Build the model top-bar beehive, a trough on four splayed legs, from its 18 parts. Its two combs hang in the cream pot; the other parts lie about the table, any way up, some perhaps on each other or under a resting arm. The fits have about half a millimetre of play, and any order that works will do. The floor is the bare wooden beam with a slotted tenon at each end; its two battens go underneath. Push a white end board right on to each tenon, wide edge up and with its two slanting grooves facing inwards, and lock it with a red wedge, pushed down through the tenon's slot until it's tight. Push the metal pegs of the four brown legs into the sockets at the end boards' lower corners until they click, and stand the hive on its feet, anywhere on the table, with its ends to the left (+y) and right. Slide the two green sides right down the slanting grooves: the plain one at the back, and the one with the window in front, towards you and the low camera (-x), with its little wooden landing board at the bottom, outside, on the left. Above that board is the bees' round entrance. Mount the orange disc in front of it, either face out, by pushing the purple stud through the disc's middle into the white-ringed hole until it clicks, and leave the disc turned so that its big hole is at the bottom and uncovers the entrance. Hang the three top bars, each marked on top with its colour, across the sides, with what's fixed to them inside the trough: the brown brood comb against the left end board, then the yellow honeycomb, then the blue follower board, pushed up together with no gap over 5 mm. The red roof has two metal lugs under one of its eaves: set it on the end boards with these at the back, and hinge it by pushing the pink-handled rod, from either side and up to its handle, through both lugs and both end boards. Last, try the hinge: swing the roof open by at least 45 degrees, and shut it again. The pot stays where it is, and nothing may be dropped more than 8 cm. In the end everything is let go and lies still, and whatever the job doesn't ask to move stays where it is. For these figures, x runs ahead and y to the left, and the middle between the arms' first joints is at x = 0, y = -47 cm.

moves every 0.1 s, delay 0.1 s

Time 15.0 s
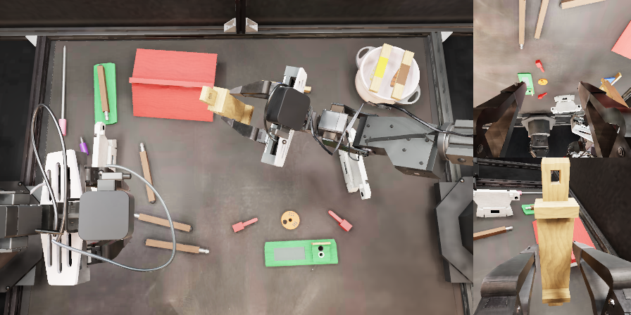C578 R494636300408526530525477594036 L462625260546588511490493599058

R506505480497490513490 L527506530506495488500
R506504481497491511490 L524506527506495489500
R507504479496491510490 L524504528506496488500
R509503477495491510490 L525504529506497487500
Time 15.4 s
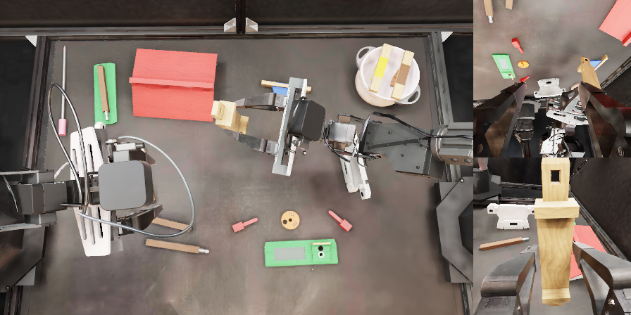C578 R495636294403513519517483597036 L472626269558579520484488598058

R509504481495492508490 L521503527505497488500
R509504483495493506490 L522504526505498487500
R509504483494493506490 L525503527506500484500
R509504484494493505490 L527501528506502482500
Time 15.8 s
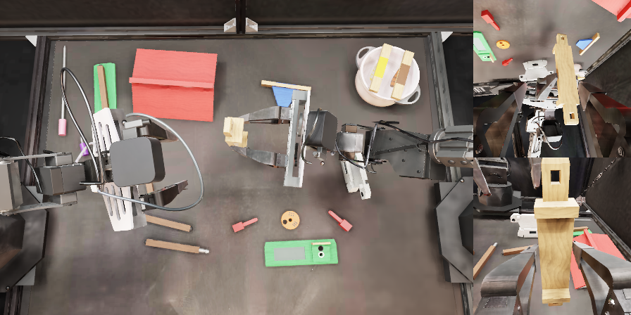C578 R497635288401505510509487599036 L479626277569568526479484597058

R509503487495494505490 L525501527506503481500
R507504492496497502490 L521499524505504481500
R505505497497499501490 L519499520505506481500
R504505499 L514498515503507481500
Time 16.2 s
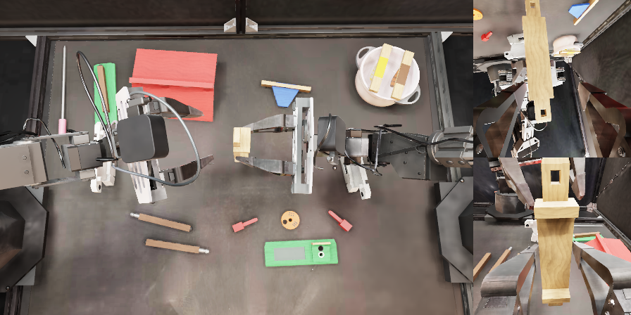C578 R498635284400500504504491600036 L489625287585545526480482596058

R504506499 L511497513503507481500
R504505500 L505499505500509482500
R504505500 L502501500499511482500
R503504501 L497505494497513483500
